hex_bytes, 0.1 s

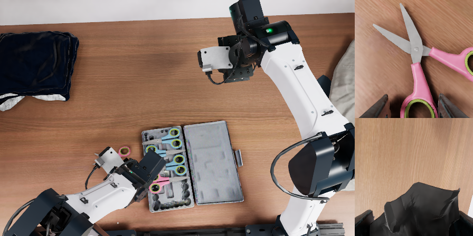R 125 690 419, -22 92 34, -15 -37 92, 68. L -181 882 163, -42 82 38, 69 2 72, 41. Camera 896, 0 93 36, 100 0 0

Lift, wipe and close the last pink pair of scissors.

800800800800800800B2382682E7CE7B48127C88AF
